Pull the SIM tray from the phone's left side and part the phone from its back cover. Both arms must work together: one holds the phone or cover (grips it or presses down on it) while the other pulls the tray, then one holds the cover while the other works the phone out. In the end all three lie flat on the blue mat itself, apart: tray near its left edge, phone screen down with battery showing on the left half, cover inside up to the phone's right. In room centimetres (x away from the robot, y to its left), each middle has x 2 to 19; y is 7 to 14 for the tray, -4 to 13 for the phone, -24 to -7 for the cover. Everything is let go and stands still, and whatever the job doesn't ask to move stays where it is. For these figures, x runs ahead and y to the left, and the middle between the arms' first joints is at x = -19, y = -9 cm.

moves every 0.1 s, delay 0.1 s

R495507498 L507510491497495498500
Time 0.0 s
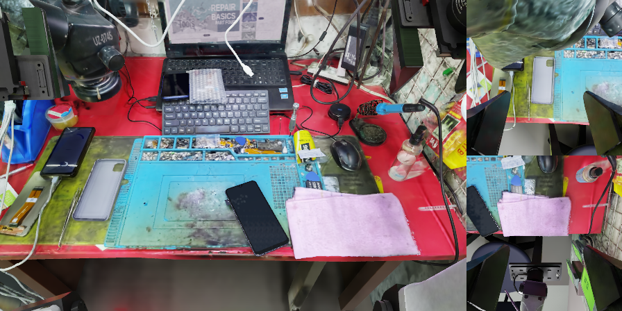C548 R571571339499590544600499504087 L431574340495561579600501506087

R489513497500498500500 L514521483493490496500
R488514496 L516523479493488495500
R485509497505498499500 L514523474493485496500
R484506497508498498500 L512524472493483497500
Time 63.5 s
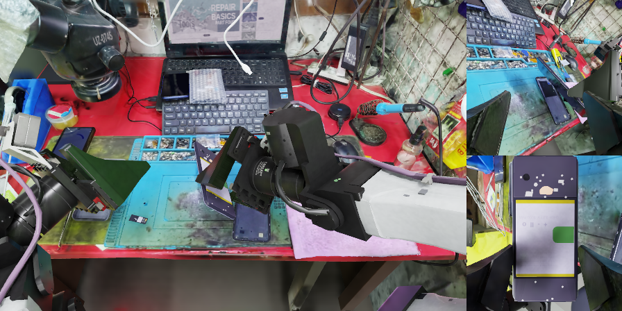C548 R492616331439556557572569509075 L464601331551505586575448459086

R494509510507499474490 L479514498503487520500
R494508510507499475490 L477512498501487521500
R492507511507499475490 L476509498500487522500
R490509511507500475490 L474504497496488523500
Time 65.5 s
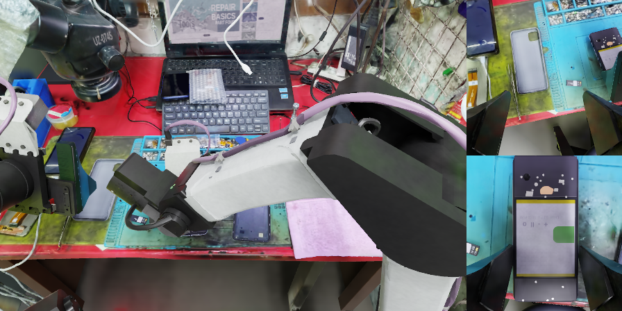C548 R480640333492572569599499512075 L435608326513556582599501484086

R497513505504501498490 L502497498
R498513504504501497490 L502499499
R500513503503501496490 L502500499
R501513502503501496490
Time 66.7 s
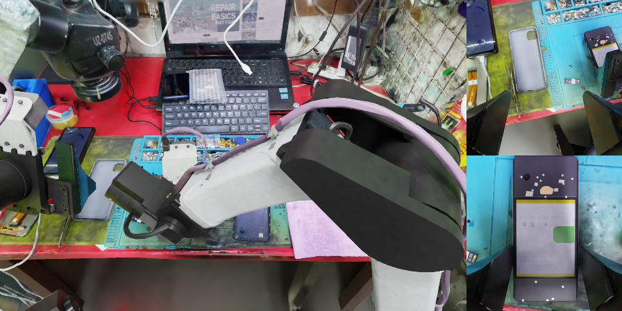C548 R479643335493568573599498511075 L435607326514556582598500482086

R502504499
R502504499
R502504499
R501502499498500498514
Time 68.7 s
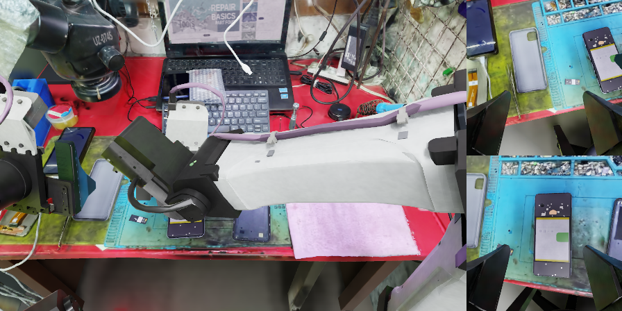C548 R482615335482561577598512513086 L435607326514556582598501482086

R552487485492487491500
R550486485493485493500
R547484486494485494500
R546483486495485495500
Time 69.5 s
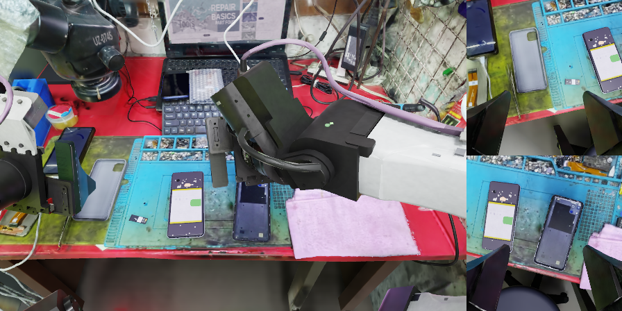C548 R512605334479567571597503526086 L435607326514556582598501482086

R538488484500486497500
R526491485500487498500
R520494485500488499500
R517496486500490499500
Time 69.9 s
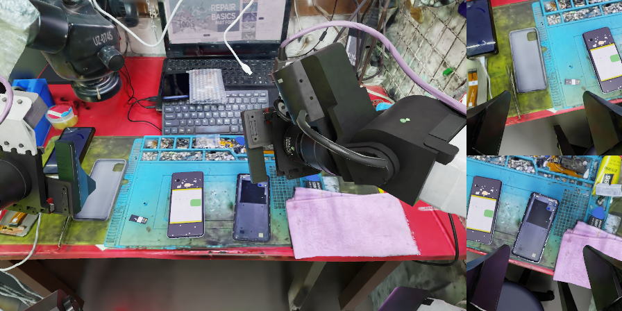C548 R523602333478567571595499531086 L435607326514556582598501482086

R517495487500491500500
R515493488501492500500
R511494488501492501500
R508495488501492501500
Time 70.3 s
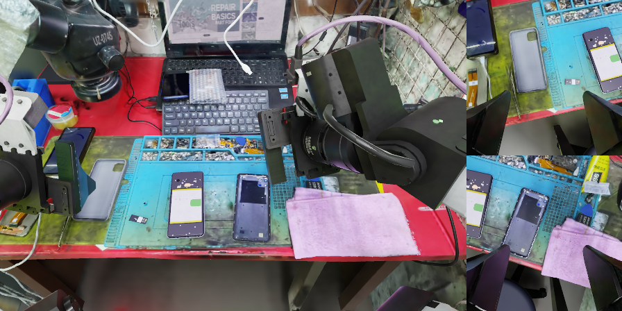C548 R529600332478567571595497532086 L435607326514556582598501482086

R507496488501493502500
R507496489501493502500
R507495489502494502500
R506495490502494502500
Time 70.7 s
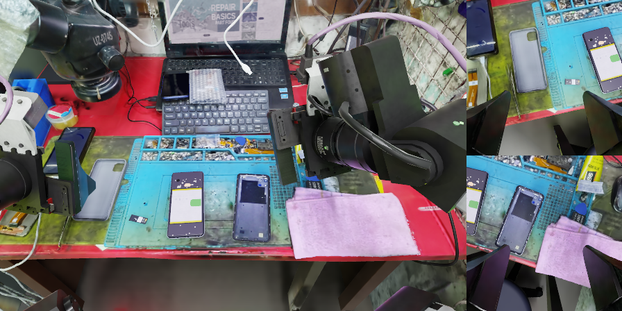C548 R533599332478567571594496533086 L435607326514556582598501482086

R502496490502494502500
R500497490501494502500
R498498490501494502500
R498498491501494503500
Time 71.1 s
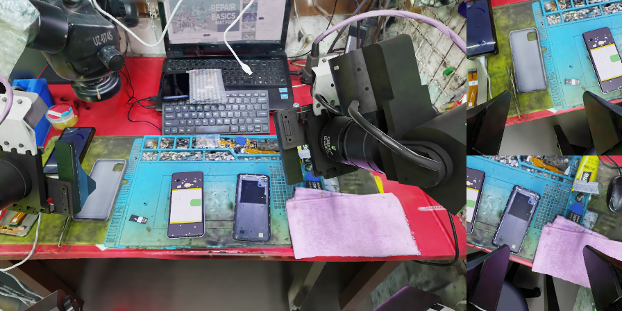C548 R534599332478567571594495534086 L435607326514556582598501482086

R498498491501494503500
R497497491501494503500
R497497493501495503500
R497498496500497502500
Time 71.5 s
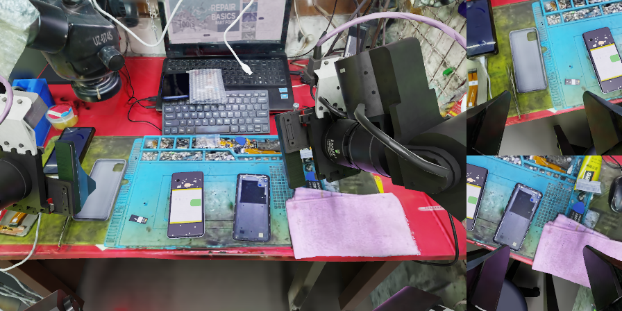C548 R533598330474565571593497537086 L435607326514556582598501482086

R499501498
hold
hold
hold
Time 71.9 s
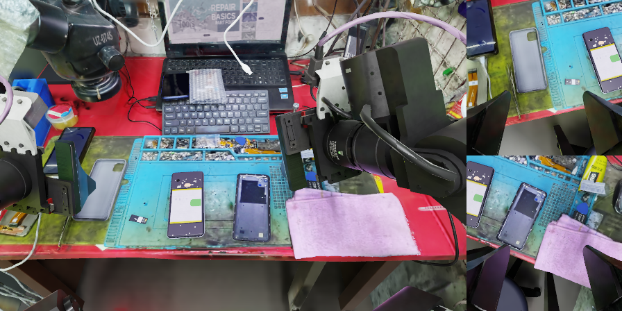C548 R533598329472566570592498539086 L435607326514556582598501482086

hold
hold
hold
hold
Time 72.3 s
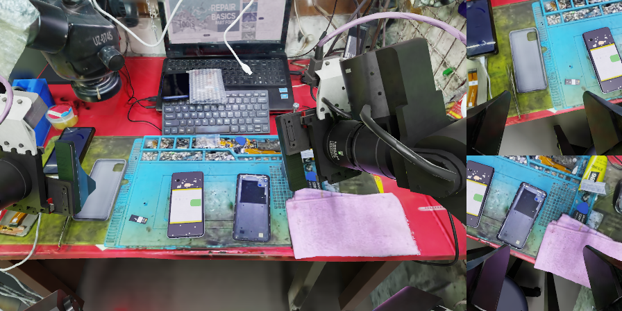C548 R533599329472566570592498539086 L435607326514556582598501482086

hold
hold
hold
hold
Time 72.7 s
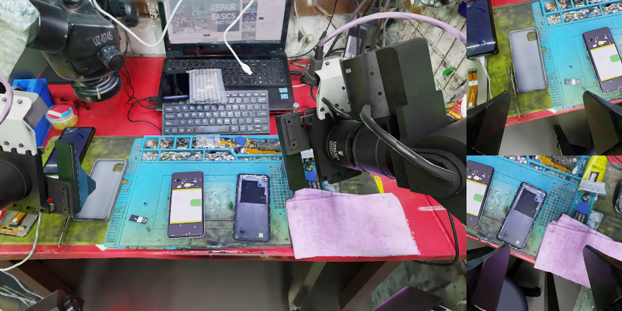C548 R533599329472566570592498539086 L435607326514556582598501482086

hold
hold
hold
hold
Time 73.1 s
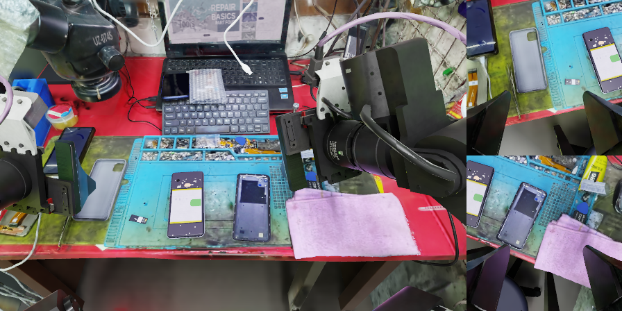C548 R533599329472566570592498539086 L435607326514556582598501482086

done
